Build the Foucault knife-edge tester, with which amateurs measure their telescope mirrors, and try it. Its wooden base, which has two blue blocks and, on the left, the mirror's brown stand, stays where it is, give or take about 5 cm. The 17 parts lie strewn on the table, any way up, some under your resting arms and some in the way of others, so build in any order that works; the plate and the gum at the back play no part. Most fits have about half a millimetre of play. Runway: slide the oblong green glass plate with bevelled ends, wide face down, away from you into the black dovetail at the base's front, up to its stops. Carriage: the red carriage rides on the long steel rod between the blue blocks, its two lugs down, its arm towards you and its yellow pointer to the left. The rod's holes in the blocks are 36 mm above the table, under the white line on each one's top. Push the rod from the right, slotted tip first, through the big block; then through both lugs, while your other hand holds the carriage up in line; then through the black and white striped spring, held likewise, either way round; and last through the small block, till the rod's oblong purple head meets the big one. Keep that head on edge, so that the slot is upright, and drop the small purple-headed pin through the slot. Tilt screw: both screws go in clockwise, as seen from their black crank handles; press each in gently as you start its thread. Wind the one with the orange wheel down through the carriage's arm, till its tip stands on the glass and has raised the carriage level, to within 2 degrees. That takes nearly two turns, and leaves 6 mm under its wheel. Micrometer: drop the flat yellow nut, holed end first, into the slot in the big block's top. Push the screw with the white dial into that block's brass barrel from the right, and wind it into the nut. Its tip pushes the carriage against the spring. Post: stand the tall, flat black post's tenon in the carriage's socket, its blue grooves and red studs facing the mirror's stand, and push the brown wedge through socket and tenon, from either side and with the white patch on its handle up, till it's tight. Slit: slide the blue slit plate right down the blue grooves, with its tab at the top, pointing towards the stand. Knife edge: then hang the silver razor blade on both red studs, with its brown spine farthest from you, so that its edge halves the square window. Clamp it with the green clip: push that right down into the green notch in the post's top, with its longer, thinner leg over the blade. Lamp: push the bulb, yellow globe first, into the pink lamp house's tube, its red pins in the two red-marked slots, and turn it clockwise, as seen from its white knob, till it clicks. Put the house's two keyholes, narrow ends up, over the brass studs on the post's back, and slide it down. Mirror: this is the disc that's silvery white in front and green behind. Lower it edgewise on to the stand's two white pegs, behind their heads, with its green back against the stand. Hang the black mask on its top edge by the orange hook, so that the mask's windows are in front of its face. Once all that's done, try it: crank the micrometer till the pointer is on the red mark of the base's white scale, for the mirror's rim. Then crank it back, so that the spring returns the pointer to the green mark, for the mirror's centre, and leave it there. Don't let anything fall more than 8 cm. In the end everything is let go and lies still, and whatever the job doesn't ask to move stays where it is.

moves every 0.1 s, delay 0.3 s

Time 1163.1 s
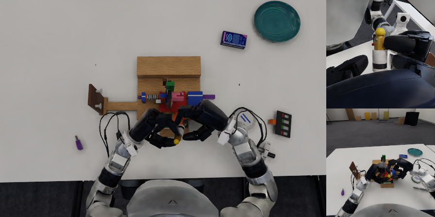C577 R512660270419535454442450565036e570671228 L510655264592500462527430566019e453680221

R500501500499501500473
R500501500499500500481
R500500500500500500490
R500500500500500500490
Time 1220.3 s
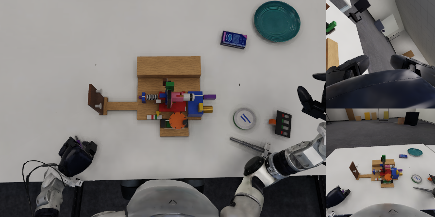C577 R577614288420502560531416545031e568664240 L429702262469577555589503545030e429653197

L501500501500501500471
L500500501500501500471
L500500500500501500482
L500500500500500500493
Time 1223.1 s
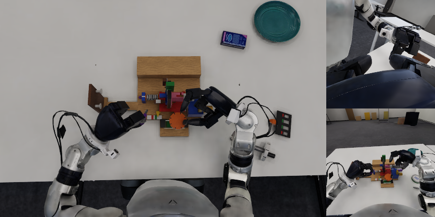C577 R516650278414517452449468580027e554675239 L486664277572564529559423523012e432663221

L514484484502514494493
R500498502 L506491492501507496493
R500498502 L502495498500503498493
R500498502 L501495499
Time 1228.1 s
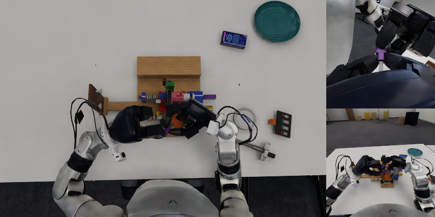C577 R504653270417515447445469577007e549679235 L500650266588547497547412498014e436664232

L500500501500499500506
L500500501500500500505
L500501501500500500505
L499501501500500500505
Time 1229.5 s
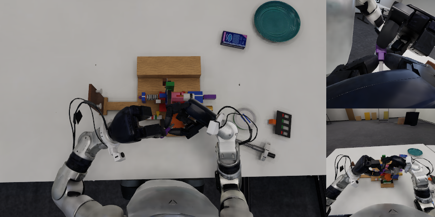C577 R504653270417516447445469577007e549679235 L498650266588548498548412497023e435662232

L460459547497472493500
L455455548495469490500
L450454544494469488500
L444453535492472485500
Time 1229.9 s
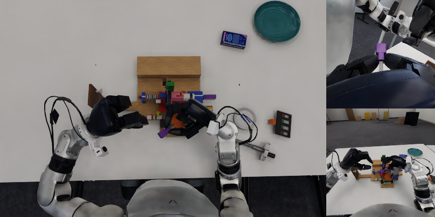C577 R504653270417516447445469577007e549679235 L487641275588547512546411506023e430655230

L440452529491473482500
L436452519490477478500
L433455511488479475500
L438461502489485475500
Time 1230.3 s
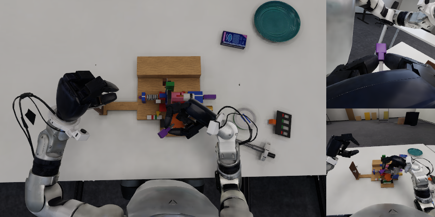C577 R504653270417516447445469577007e549679235 L470626290584538539528408528023e427648228

L445464496490489475500
L466476495495494483500
L483486497499497492500
L494494498
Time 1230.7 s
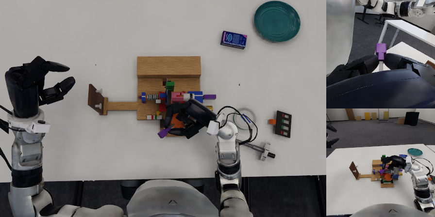C577 R504653270417516447445469577007e549679235 L451614294581525553500410544023e425642224

L496496499
L497496499
L497497500
L497497500
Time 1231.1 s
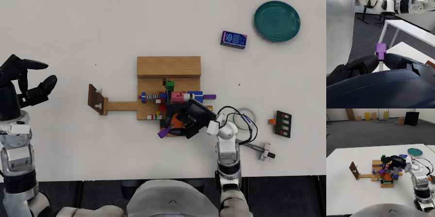C577 R504653270417516447445469577007e549679235 L443608293582516555485413548023e424640223

L499498499
hold
hold
hold
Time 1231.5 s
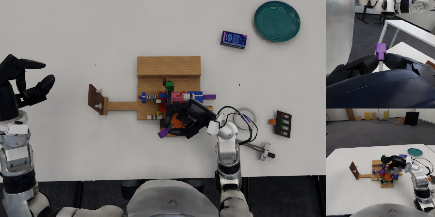C577 R504653270417516447445469577007e549679235 L443608293581516556484413547023e424640223

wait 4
R512498505497505511497 L515516503499506505500
R525495510494511521497 L531532505499512510500
R530508511491515521497 L547544504500518515500
R529523508489515515497 L554548502501520517500
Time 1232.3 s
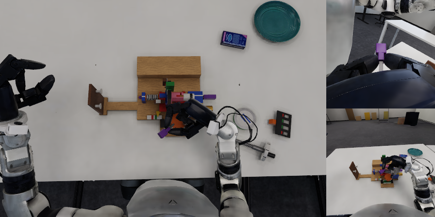C577 R504653270416514447446469578007e549679234 L443608293582516556485413547023e424641223

R521529504490512508497 L558546496502522518500
R515525503492508505497 L560544492502523518500
R507513501496504503497 L561541487504524518500
R502505500 L562541483505525517500
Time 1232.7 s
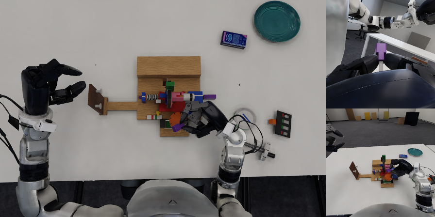C577 R514658273407491464468470590007e547684225 L458621294588527538507412547023e427647227

R499499498 L561539478506525518500
R498499498 L560538474507526518500
R498499498 L556535470509526517500
R498499498 L552534468510526516500
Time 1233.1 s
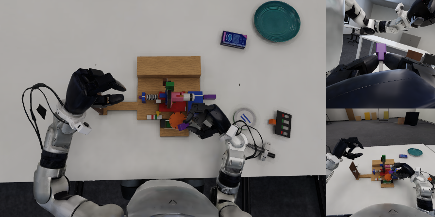C577 R517663274406486470474474593007e546685221 L479635289589543515536414535023e431653234

R498499498 L543528471509522514500
R499499498 L536524474508519512500
R499499499 L528520483505512507500
L523518489502507504500
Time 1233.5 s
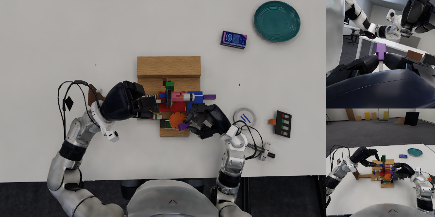C577 R517663274406486470475474593007e546685221 L497647278581559495559420512023e436657239

L515511494501503501500
L508504497
L505501498
L504500497
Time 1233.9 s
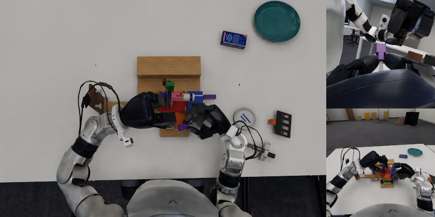C577 R517663274406485470474474593007e546685221 L506653273575566488566425499023e440659242

L504500498
L504500498
L503500499
L502499499
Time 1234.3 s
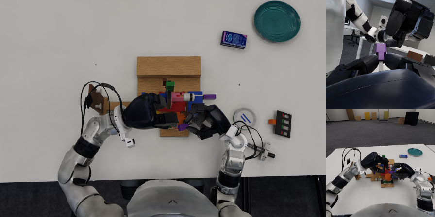C577 R517663274406485470474474593007e546685221 L506654273574566488566425499023e441660242

hold
hold
hold
hold
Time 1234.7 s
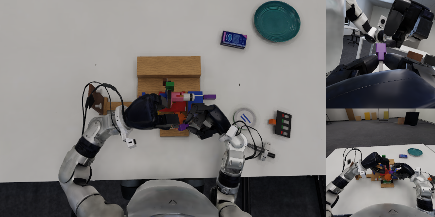C577 R517663274406485470474474593007e546685221 L507654272575566488566425499023e441660242

hold
L502502499
L505503499
L505504500
L505505500
L505505500500500501500
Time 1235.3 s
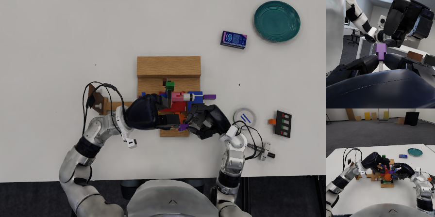C577 R517663274406485470474474593007e546685221 L508654272575565488566425498023e441660242

L504504500
L504505500
L505505500
L504504499
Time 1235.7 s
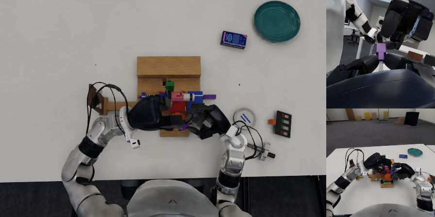C577 R517663274406485470474474593007e546685221 L510655272574566487566425498023e443661243

L504505500
L505506499
L504505499
L504506500
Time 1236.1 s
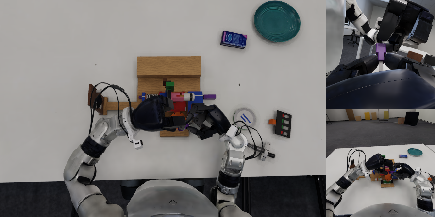C577 R517663274406485470474474593007e546685221 L511656271574566487566425497023e444662243

L505507499
L504506499
L501505500
L500503501
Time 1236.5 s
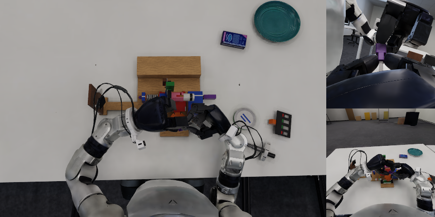C577 R517663274406485470474474593007e546685221 L513658271574566488566425497023e445663243

L499502500
L499502500
L499502501
L499502501
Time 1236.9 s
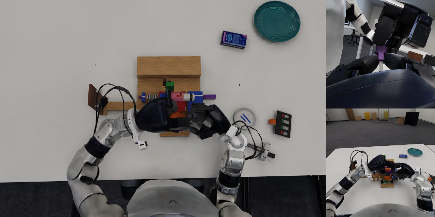C577 R517663274406485470474474593007e546685221 L514658271574566488566425497023e445663243

hold
hold
L500501500500500501475
L500500500500500501475
L500500500500500501485
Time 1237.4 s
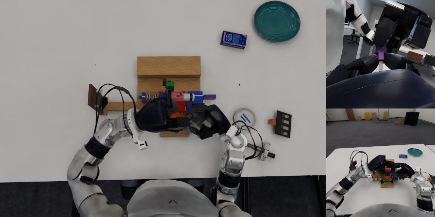C577 R517663274406485470474474593007e546685221 L514659271574566488566425498023e445664243

L500499500500500500493
L500500500500500500493
L500500500500500500493
hold
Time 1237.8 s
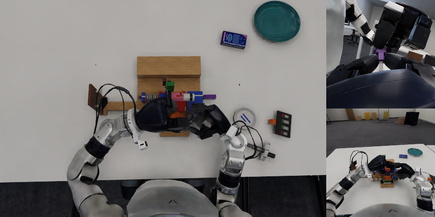C577 R517663274406485470474474593007e546685221 L514659271574566488567425498012e445664243

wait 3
R500501500500500500521
R500501500500500500521
R500500500500500500515
R500501500500500500510
R500501500500500500508
R500501500500500500506
R500501500500500499506
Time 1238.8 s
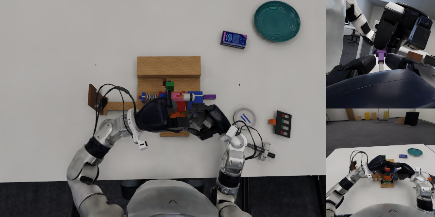C577 R517663274406485470474474593014e546685221 L514659271574566488567426498012e445664243

R500500500500500500505
R500500500500500500505
R500500500500500500505
R500500500500500500505
R500500500500500500505
R510502503500500500505
R519503507500500500505
R528508515499503496500
R533512520497505493500
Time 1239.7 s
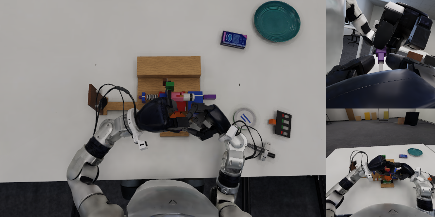C577 R517663274406485469474474593017e546685221 L514659271574566488567426498012e445664243

R536522530494509485500
R537530537492513478500
R537536541492515472510
R537537541492516471510
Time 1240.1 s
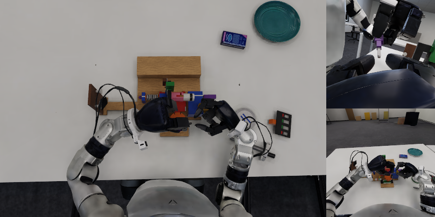C577 R526667279404491472475478594017e551683224 L514659271574566488567426498012e445664243

R534535538492514471508
R533533536492514472507
R528528530494512476506
R524524525496511479505
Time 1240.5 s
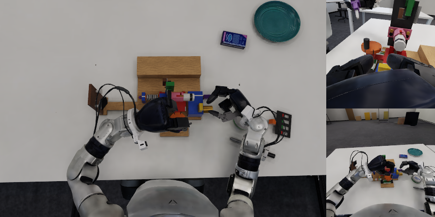C577 R538679292403519487486495599020e559678231 L514659271574566488567426498012e445664243

R514519516498507486505
R505516510499505491505
R502508506500503496505
R502501504501501498505
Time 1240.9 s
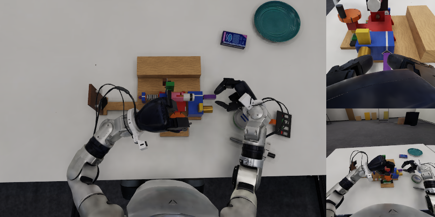C577 R546689301410544496498505600022e561673237 L514659271574566488567426498012e445664243

R504497504502501499505
R503495504502501499505
R503495503502501499505
R503495503502501499505
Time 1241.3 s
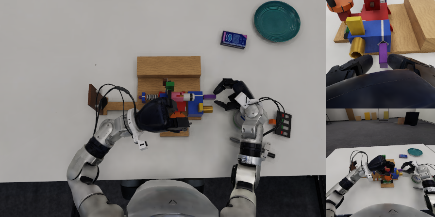C577 R546694302412548497500507600022e560673237 L514659271574566488567426498012e445664243

R503495503
R503496502
R502497501
R502498501
hold
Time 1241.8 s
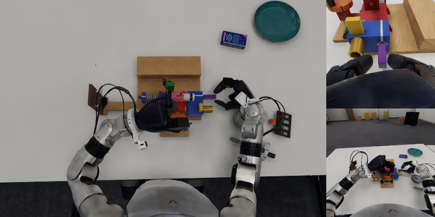C577 R547693303413549497500506600023e560673238 L514659271574566488567426498012e445664243

hold
hold
hold
R498503500
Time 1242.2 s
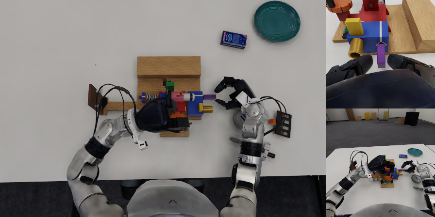C577 R547692303413549498501505600023e560672238 L514659271574566488567426498012e445664243

R496505500
R496505500
R494507499
R494508499
R494508498
R494509497
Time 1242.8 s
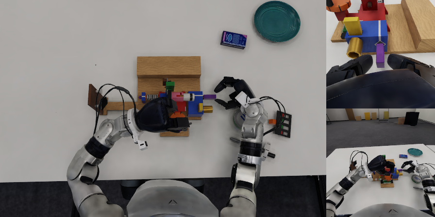C577 R547693304413549499502505600023e560673238 L514659271574566488567426498012e445664243

R493510497
R493509498
R495507498
R497505498
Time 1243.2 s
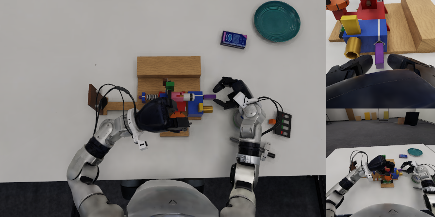C577 R546694304413549500502504600023e559673238 L514659271574566488567426498012e445664243

R497504498
R497504498
R497503498
R498503498
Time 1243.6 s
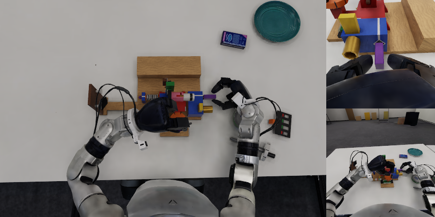C577 R545695304413549500502505600023e559673238 L514659271574566488567426498012e445664243

R498502498
hold
hold
hold
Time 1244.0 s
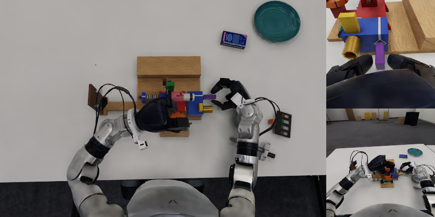C577 R544696303413549499501505600023e559674238 L514659271574566488567426498012e445664243

R500500500499500500475
R500500500499500500475
R500500500500500500485
R500499500500500500491
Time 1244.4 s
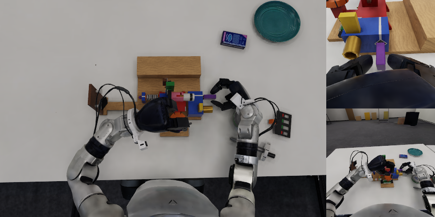C577 R544696303413549498501505600020e559674238 L514659271574566488567426498012e445664243

R500499500500500500491
R500500500500500500491
hold
hold
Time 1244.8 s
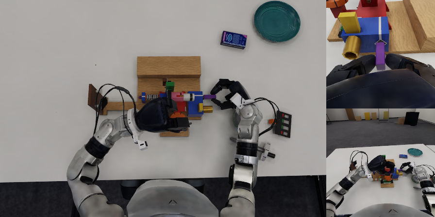C577 R544696303413549498501506600013e558674238 L514659271574566488567426498012e445663243

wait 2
L499479513501493500493
L497459526502486500493
L491445538500477502493
L485444543497472504493
L477456544491467506493
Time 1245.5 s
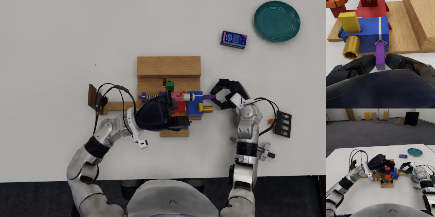C577 R544696303413549498501506600013e558674238 L514656273574567491567426500012e445662244

L472468542487465506493
L467487537482465505493
L464500532480466505493
L463517524477467504493
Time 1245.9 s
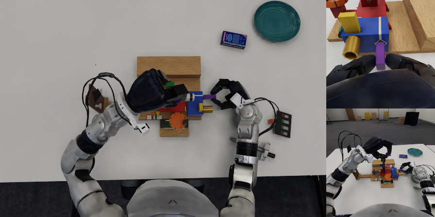C577 R544696303413549498501506600013e558674238 L509638288568572512568431525012e444653250

L463528519477468503493
L465542513475470502493
L465551511474470502493
L468560506475471501493
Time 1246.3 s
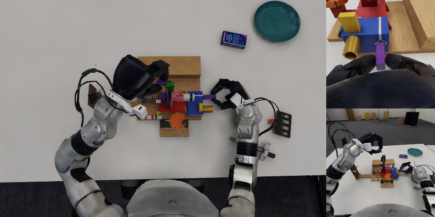C577 R544696303413549498501506600013e558674238 L499639298558580516555447565012e443649250

L471564503476472500493
L478559500480476500493
L481550501484479501493
L484540502489483502493
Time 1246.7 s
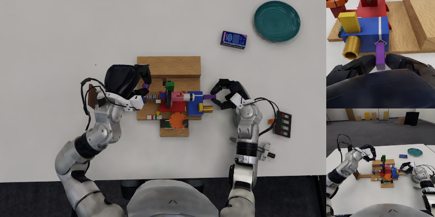C577 R544696303413549498501506600013e558674238 L489659300552585506529476592012e442652249

L487533502493486502493
L489524502496490503493
L491519502498493503493
L493511503500496503493
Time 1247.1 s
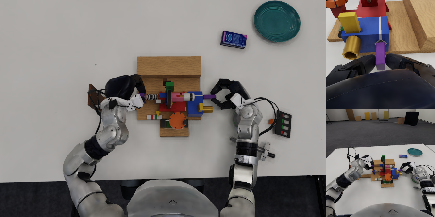C577 R544696303413549498501506600013e558674238 L485677299552585499508496600012e445659247

L494505503501498502493
L495500503502499503493
L496500503502499502493
L495499503502498502493
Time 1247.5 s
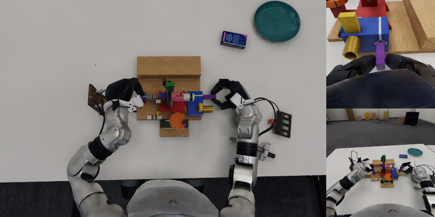C577 R544696303413549498501506600013e558674238 L483683299552585498502501600012e446661246

L495499503502498502493
L496499503502498502493
L496499502502498502493
L496499502
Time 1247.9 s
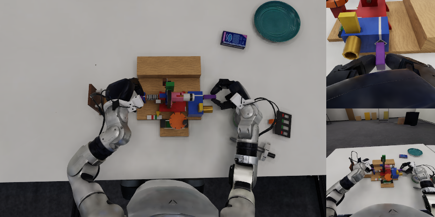C577 R544696303413549498501506600013e558674238 L483683299552586498502501600012e446662246

L497499502
L498499502
L498499501
L498499501
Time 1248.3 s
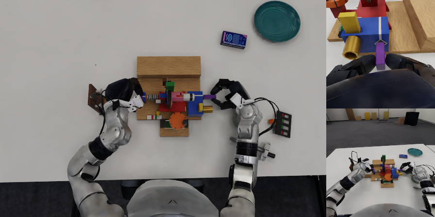C577 R544696303413549498501506600013e558674238 L483683300551586499501501600012e446662246

hold
hold
hold
R499500500503500500491
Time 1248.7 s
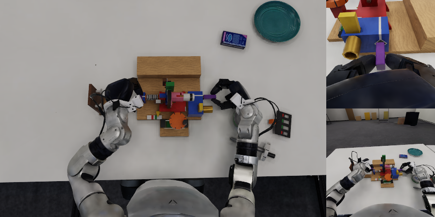C577 R544696303413549498501506600013e558674238 L483683300551586499501500600012e446662246

R497501500505500500491
R495500500505500500491
R492500500
R492500499
R495500500
R497500500
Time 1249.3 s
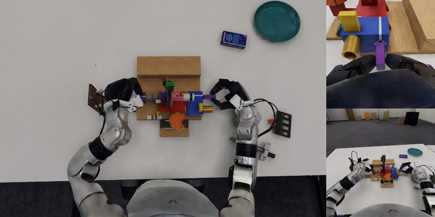C577 R544696303413550501502501600013e558675237 L482683300550586500501500600012e446662246

R497500500
R497500500
R497500500
R497500500
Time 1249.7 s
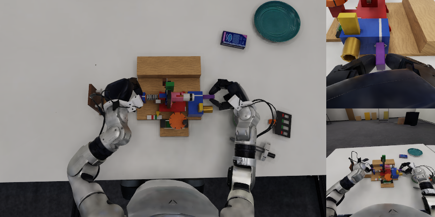C577 R543696303413550501502501600013e558675236 L482683300550586500500500600012e446662245

R497500500
R497500500
R497500500 L500502501
R498500500 L500505501
L500507502499501500493
R498500500 L500500500500500500493
L500500500
R498500500
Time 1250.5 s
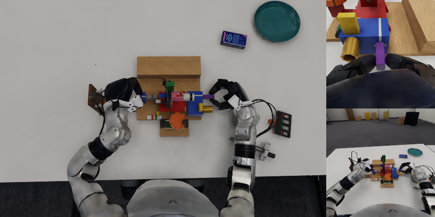C577 R543696303413550502502501600013e558675236 L482683300550587501501499600012e446662245

R498500499 L506502497498503498493
L506502497498503498493
R498500500 L506501495497502498493
L505500493496502498493
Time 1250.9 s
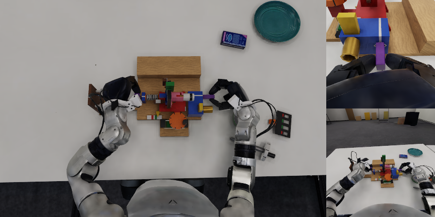C577 R543696303413550502502501600013e558675236 L481683301548587504499496600012e446662245

L507502495495503498493
L508504498494504498493
L509506500493504497493
L510509499492504497493
